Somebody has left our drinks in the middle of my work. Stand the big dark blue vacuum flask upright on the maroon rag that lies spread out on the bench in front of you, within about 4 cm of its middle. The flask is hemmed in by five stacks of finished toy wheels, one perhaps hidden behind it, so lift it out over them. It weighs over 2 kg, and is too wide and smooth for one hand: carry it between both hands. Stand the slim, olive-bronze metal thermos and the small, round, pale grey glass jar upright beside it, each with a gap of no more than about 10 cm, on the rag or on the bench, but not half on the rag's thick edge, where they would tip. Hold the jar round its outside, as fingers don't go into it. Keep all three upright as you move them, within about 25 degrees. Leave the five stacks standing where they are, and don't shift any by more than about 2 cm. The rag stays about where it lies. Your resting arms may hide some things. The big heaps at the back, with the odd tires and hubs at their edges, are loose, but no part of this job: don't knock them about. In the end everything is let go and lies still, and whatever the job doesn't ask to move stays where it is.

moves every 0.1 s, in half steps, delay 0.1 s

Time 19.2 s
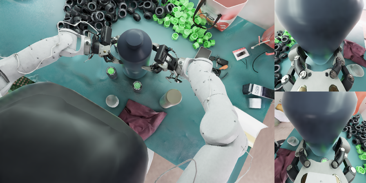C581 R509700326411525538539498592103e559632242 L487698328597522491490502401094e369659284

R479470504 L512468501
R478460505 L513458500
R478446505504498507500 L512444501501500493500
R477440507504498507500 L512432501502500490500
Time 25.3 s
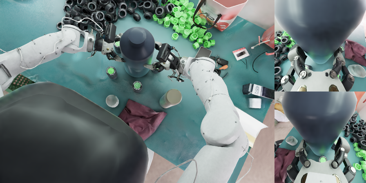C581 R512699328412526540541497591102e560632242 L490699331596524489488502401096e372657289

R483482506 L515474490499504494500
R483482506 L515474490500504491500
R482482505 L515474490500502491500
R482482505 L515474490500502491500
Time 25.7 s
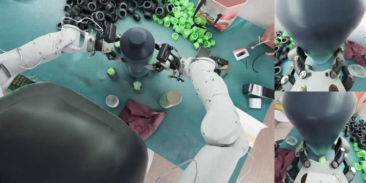C581 R512699328412526540541497591102e560632242 L490698331596525489488503401096e372657289

R483482506 L515474490498504492500
R483482506503500505500 L515474490498504492500
R482482505503500505500 L515474490498502492500
R482482505501500506500 L515476490500502491500
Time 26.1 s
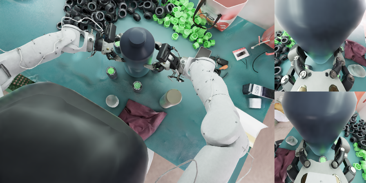C581 R512699328412526540541497591102e560632242 L490698331596524489488502401095e372657289

R483482506501498506500 L515476490500502491500
R483482506501498506500 L515476490499504494500
R483484506503498505500 L515476490499504494500
R482484505503498505500 L515476490501504493500
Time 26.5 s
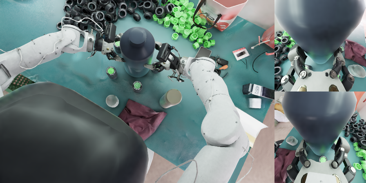C581 R512699328412526540541498591102e560632242 L490698331596524489488502401095e372657289

R482484505503498505500 L515476490500502491500
R482484505 L515476490500502491500
R483484506 L515476490499504494500
R483484506 L515476490499504494500
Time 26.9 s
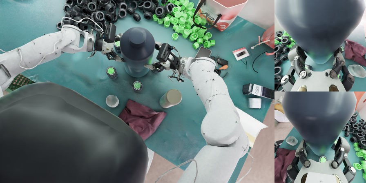C581 R512699328412526540541498591102e560632242 L490698331596524489488503401095e372657289

R482484505 L515476490499502494500
R482484505 L515476490500502491500
R482484505 L515476490500504491500
R482484505 L515476490498504492500
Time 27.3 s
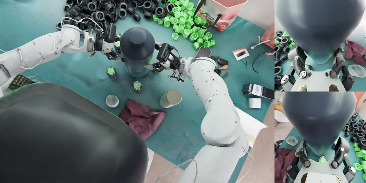C581 R512699328412526540541498591102e560632242 L490698331596524489488503401095e371657289

R482484505 L515476490499502494500
R482484505 L515478490499502494500
R482484505 L515478490500502491500
R482484505 L515476490500504491500
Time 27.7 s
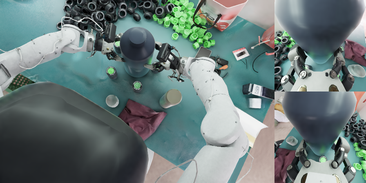C581 R512699328412526540541498591102e560632242 L490698331596524489488503401095e371657289

R483484506 L515478490499504494500e504496507
R482484505 L515478490499502494500
R482484505 L515478490499502494500
R482484505 L515478490498502492500
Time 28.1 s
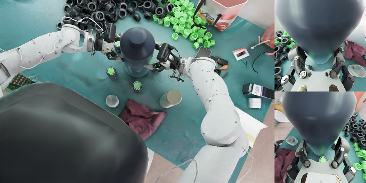C581 R512699328412526540541498591102e560632242 L490698331596524489488503401095e371656290

R482484505 L515478490500502491500
R483482506 L518476491500502491500
R481480507 L518474491499504494500
R481470507 L518464491499504494500
